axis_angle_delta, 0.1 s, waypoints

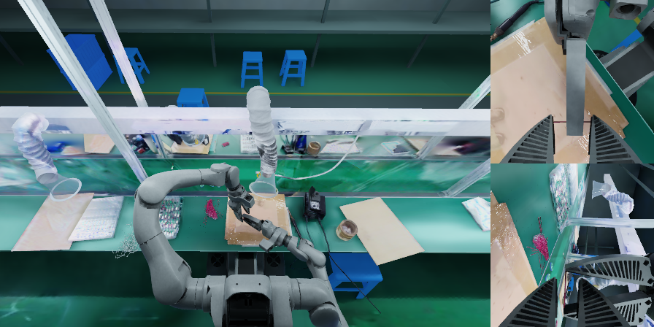R 398 7 137, 56 81 -17, 9 14 99, 29. L 405 11 146, -15 -21 -97, -82 57 0, 50. Camera -111 11 1214, 64 0 -77, 0 -100 0

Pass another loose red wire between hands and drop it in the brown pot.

right position: 0.6 0.2 -0.2; rotation: -0.18 0.48 -0.86 0.5; gripper: 3.0
left position: 0.0 0.0 0.2; rotation: -0.01 -0.91 -0.41 0.3; gripper: 4.4
